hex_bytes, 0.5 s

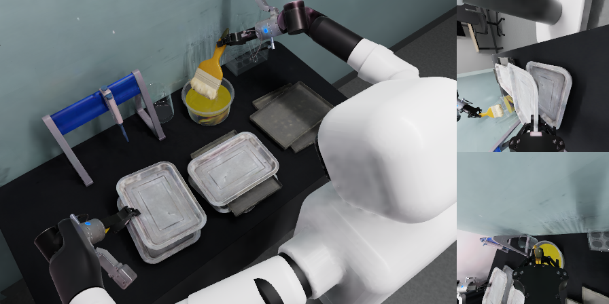R -20 847 950, -82 53 20, 53 61 59, 12. L -259 992 429, 46 67 58, -59 72 -37, 8. Camera 1103, 0 84 54, 100 0 0

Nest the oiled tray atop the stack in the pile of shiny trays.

800800800800800800FFF8018E87F97FD80A7FCFFF
